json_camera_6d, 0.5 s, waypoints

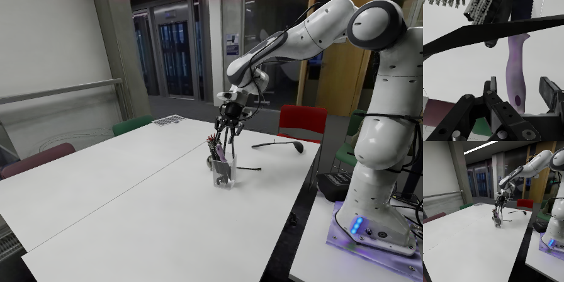R 54 -4 914, -31 95 2, 87 29 -40, 55. Camera 657, -5 -91 -41
{"arm": {"position": [0.054, -0.004, 0.914], "rotation": [0.387, 0.109, 0.915, 0.868, 0.293, -0.402], "gripper": 0.055}}

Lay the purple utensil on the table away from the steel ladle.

{"arm": {"position": [0.039, 0.051, 0.911], "rotation": [0.408, 0.122, 0.905, 0.857, 0.290, -0.426], "gripper": 0.055}}
